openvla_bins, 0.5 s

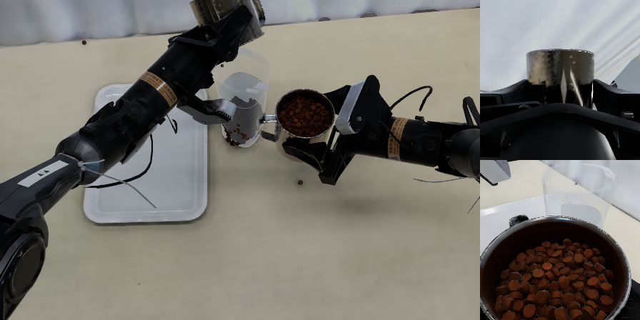R 91 -51 826, -83 -16 54, 43 -80 42, 79. L -18 -189 786, 62 -71 33, 51 4 -86, 79. Camera 836, -1 -47 -88

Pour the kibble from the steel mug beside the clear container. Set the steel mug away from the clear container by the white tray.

127 123 116 143 132 120 96 126 126 118 101 148 120 99
